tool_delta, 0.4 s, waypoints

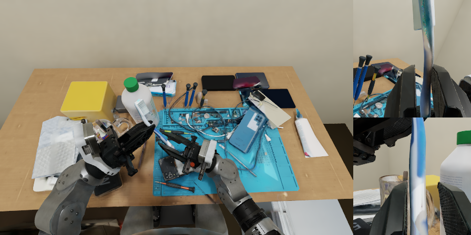R -23 340 112, -87 -33 37, 39 1 92, 22. L -52 270 119, 77 -22 59, 50 -36 -79, 10. Camera 501, 2 89 46, 100 -2 0

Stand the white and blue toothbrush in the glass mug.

R502500500500501499502 L501496500503500501490
